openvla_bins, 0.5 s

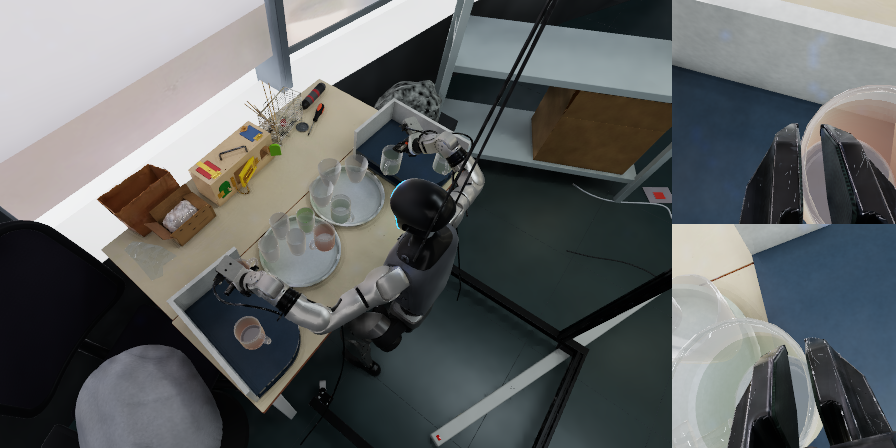R 211 -269 1342, -56 -11 82, 69 -61 39, 9. L -305 153 1095, -67 -1 74, 49 -76 43, 10. Camera 1164, 0 -52 -85

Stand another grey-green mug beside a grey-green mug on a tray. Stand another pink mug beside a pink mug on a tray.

102 155 116 131 115 106 0 170 113 140 129 139 151 0
